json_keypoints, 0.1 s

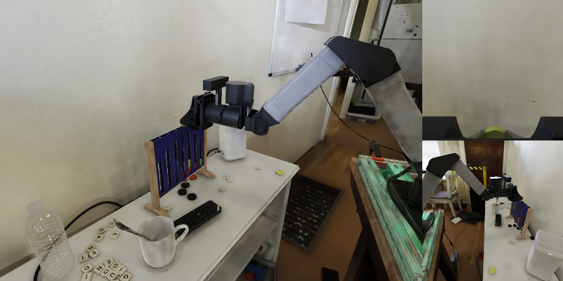R 629 -35 270, 98 -21 2, -21 -98 0, 29. Camera 318 567 504, 32 -85 -41, -94 -35 0
{"arm": {"points": [511.5, -9.2, 267.8, 633.9, -10.8, 269.8, 623.6, -58.3, 269.9]}}

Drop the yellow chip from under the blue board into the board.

{"arm": {"points": [518.7, -3.2, 273.1, 640.4, -8.3, 274.5, 631.4, -49.4, 274.4]}}
